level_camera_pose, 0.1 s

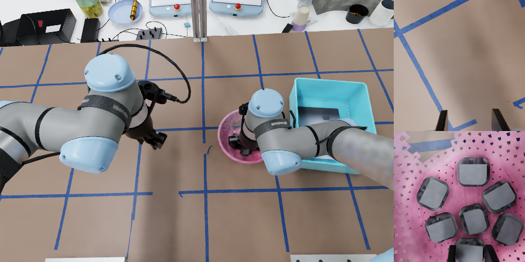R 136 781 283, 0 100 -1, 100 0 -10, 30. L -168 615 251, 0 100 0, 92 0 -40, 42. Camera 806, -4 91 42, 100 5 0
R534695321500600499600500490030 L458654313500600500592500460042

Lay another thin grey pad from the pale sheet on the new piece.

R534692321500600500600500490030
